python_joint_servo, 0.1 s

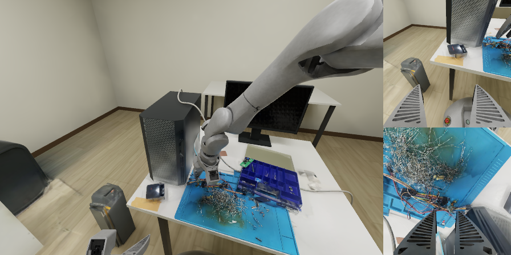R joints 47 -5 -149 -100 -11 2 28, 412 -26 71, 36 7 -93, -20 98 -1, 46. L joints 143 0 1 -158 1 35 1, 147 233 67, 76 2 -65, 2 -100 -1, 119. Base. Camera -115 24 641, 87 0 -50, 0 -100 0
right.servo_j([0.815, -0.094, -2.593, -1.749, -0.197, 0.039, 0.491])
right.gripper.move(0.046)
left.servo_j([2.495, -0.007, 0.017, -2.753, 0.018, 0.612, 0.021])
left.gripper.move(0.119)
base.move(0.000, 0.000, 0.000)

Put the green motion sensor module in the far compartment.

right.servo_j([0.812, -0.090, -2.595, -1.752, -0.214, 0.037, 0.482])
base.move(0.000, 0.000, -0.001)
